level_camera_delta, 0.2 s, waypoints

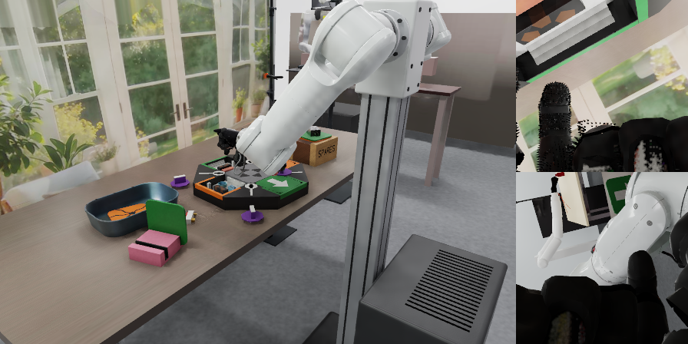R 106 279 1220, -62 76 -21, 8 33 94, 22, tips -7 -139 193, 4 -155 186, 0 -131 118, 8 -123 102, 20 -127 101. L -98 477 1314, -11 91 40, -74 -34 58, 26, tips -29 143 190, -13 167 183, -19 132 96, -3 134 89, 8 132 78. Camera 550, 0 38 92, 100 0 0

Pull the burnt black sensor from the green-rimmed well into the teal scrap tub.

R500500500500500500503t500500500i500500500r500500500l500500500 L503511521500500500498t500500500i500500500
